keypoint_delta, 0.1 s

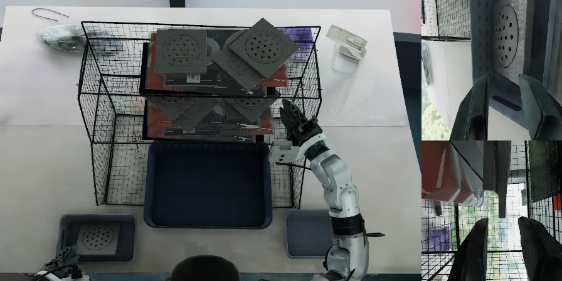R 164 846 438, -49 5 87, 4 -100 8, 29. L -317 1073 165, 32 61 72, -1 76 -65, 25. Camera 1147, 1 92 39, 100 -1 0

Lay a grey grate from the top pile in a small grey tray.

R500500500500496500500504500 L495487483506501496504495502
